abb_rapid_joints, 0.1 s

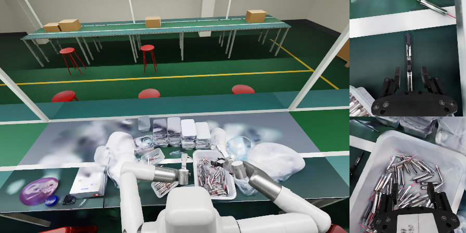R joints 112 85 -117 -130 112 38 -32, 420 -233 190, 62 23 -75, 35 -94 0, 50. L joints -87 16 111 -107 -137 -7 70, 418 -9 56, 54 -5 -84, -10 -99 0, 36. Camera -68 36 1161, 69 1 -72, -2 -100 -3
T_ROB_R: MoveAbsJ [112.2,84.5,-116.8,-129.9,112.2,38.4,-32.2], vmax, fine, tool0;
T_ROB_R: g_MoveTo 50.2;
T_ROB_L: MoveAbsJ [-86.6,16.3,111.5,-107.1,-137.3,-7.3,70.1], vmax, fine, tool0;
T_ROB_L: g_MoveTo 36.3;

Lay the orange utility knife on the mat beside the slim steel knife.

T_ROB_R: g_MoveTo 49.6;
T_ROB_L: MoveAbsJ [-87.4,16.7,110.8,-107.8,-138.0,-6.9,70.6], vmax, fine, tool0;
T_ROB_L: g_MoveTo 37.3;
